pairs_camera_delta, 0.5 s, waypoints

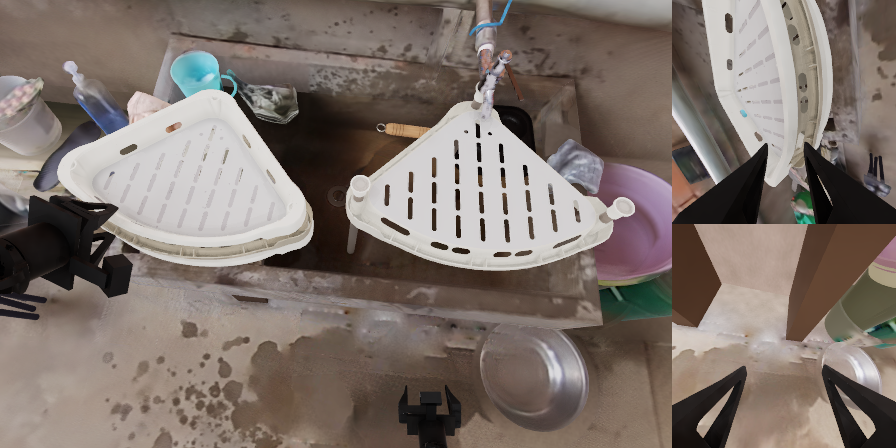R 213 394 948, 9 -50 86, 99 -5 -13, 89. L -320 -1 561, 23 -30 93, -34 87 36, 42. Base. Camera 677, 2 -36 -93

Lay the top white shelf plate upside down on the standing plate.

R: position x=+0 y=+0 z=+0 | L: position x=+2 y=-4 z=+13 rotation rx=+0.1 ry=+0.4 rz=+0.1 grip=-7 | base forward=+0 left=+0 turn_left=+0.0
